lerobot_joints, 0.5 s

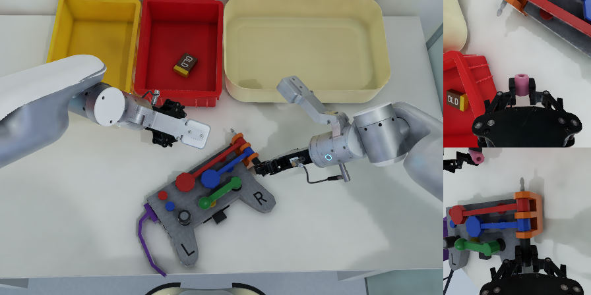R joints 84 49 -103 -88 108 47 9, 440 -102 55, 6 60 -80, 51 -70 -50, 13. L joints -102 28 128 -79 -42 1 -33, 518 63 58, 21 -48 -85, -88 28 -38, 17. Camera 162 5 857, 37 -3 -93, 2 -100 3
{"right_j1.pos": 83.7, "right_j2.pos": 49.2, "right_j3.pos": -103.4, "right_j4.pos": -87.5, "right_j5.pos": 107.9, "right_j6.pos": 46.9, "right_j7.pos": 8.8, "right_grip.pos": 19, "left_j1.pos": -102.1, "left_j2.pos": 28.1, "left_j3.pos": 127.7, "left_j4.pos": -79.4, "left_j5.pos": -41.7, "left_j6.pos": 0.8, "left_j7.pos": -33.1, "left_grip.pos": 24}

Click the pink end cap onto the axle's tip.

{"right_j1.pos": 83.7, "right_j2.pos": 49.2, "right_j3.pos": -103.4, "right_j4.pos": -87.5, "right_j5.pos": 107.9, "right_j6.pos": 46.9, "right_j7.pos": 8.8, "right_grip.pos": 0, "left_j1.pos": -95.1, "left_j2.pos": 12.8, "left_j3.pos": 124.6, "left_j4.pos": -55.8, "left_j5.pos": -27.6, "left_j6.pos": -26.9, "left_j7.pos": -39.0, "left_grip.pos": 0}
